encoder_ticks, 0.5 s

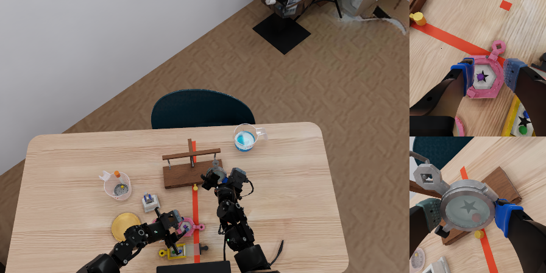R joints 15 11 -20 80 55 -29 -7, 389 -81 140, 81 13 -57, -30 -74 -60, 58. L joints -21 -39 60 76 -24 -24 -1, 244 43 74, 33 -71 -62, -91 -42 0, 33. Camera -29 -26 1299, 44 -2 -90, -6 -100 -1
2221,2168,1821,2957,2676,1716,1965,58,1805,1609,2729,2911,1775,1770,2034,33

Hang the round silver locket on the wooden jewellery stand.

2244,2130,1832,2765,2679,1964,2173,17,1805,1609,2729,2911,1775,1770,2034,34
